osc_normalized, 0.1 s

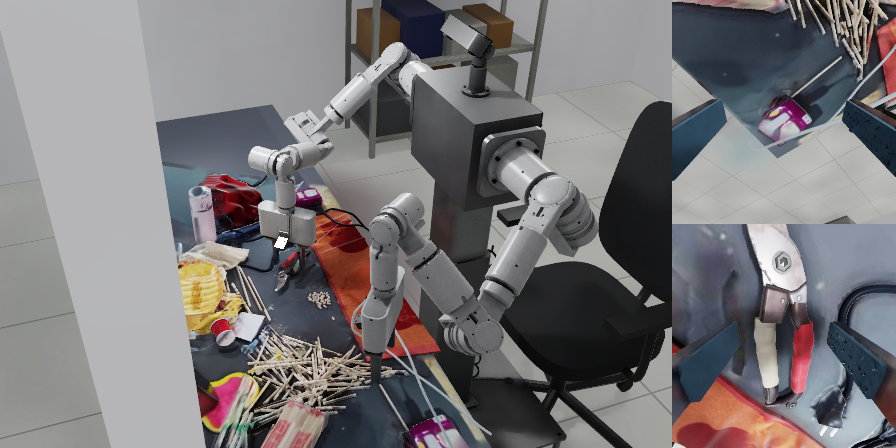R 429 -184 30, 0 0 -100, 73 -68 0, 70. L 414 438 230, -3 1 -100, -62 -78 1, 94. Camera 869 1410 1292, -28 -78 -56, -94 34 0

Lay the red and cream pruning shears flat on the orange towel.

[0.001, 0.000, -0.022, 0.000, 0.000, 0.000, -0.45, 0.000, 0.000, 0.000, 0.000, 0.000, 0.000, -1.00]
